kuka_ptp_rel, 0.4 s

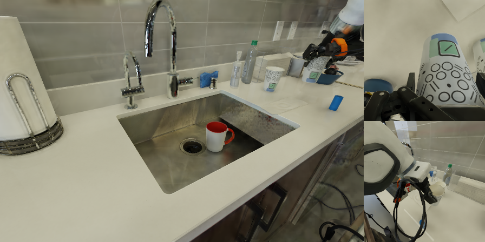R joints -18 -2 -19 -146 -51 175 55, 474 -298 159, 39 -37 -85, 67 74 -2, 78. Camera 96 600 336, 73 -44 -52, -50 -86 2

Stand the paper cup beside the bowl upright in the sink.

PTP_REL {A1 3.78, A2 -0.14, A3 7.92, A4 0.20, A5 -8.65, A6 -1.84, A7 12.30}
GRIP(77.9)
